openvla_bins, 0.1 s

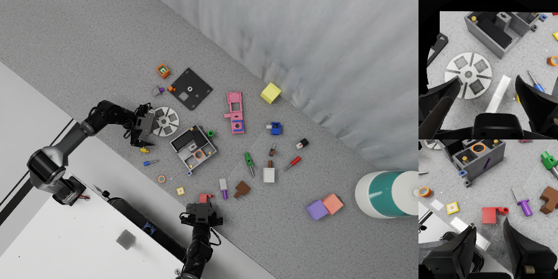R -23 243 1443, 2 -52 86, 100 3 -1, 45. L -212 -35 1462, 53 23 82, -22 97 -13, 98. Camera 1503, 1 -16 -99

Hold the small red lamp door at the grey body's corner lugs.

128 128 128 128 128 128 114 129 128 127 129 128 128 255
